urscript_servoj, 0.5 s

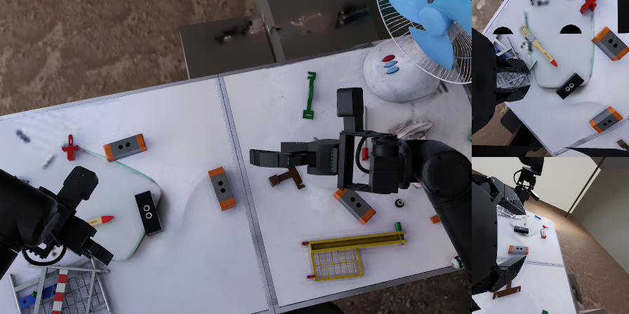R joints 1 -34 -7 -117 -105 60 -26, 449 -133 205, 51 68 -53, 18 -69 -70, 107. L joints -68 48 -76 -94 61 89 -22, 388 243 72, -18 -7 -98, -71 -69 18, 32. Camera 150 21 1112, 32 -11 -94, -33 -94 0
servoj([0.0097, -0.5879, -0.1213, -2.0362, -1.8239, 1.0559, -0.4501]) # right
rq_move(1) # right
servoj([-1.1946, 0.8340, -1.3295, -1.6411, 1.0562, 1.5575, -0.3887]) # left
rq_move(180) # left

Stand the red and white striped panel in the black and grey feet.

rq_move(2) # right
servoj([-1.4307, 0.7958, -1.6801, -1.3744, 1.4454, 1.5600, -0.1341]) # left
rq_move(183) # left
